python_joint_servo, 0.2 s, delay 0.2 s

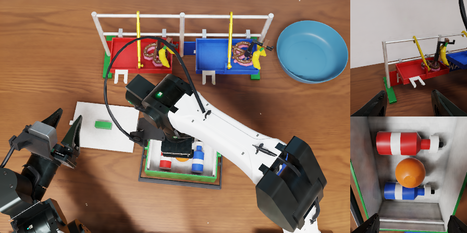R joints 52 117 100 -80 4 -35, 241 19 118, -4 -13 -99, 99 -10 -2, 59. L joints 33 32 11 17 55 1, 257 257 239, 93 -36 -3, -36 -93 0, 41. Camera 28 32 901, 33 1 -94, 1 -100 -1
right.servo_j([0.905, 2.035, 1.746, -1.399, 0.066, -0.603])
right.gripper.move(0.059)
left.servo_j([0.580, 0.558, 0.201, 0.300, 0.959, 0.012])
left.gripper.move(0.041)

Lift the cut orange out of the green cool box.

right.servo_j([0.947, 2.093, 1.748, -1.373, 0.092, -0.561])
right.gripper.move(0.058)
left.gripper.move(0.042)
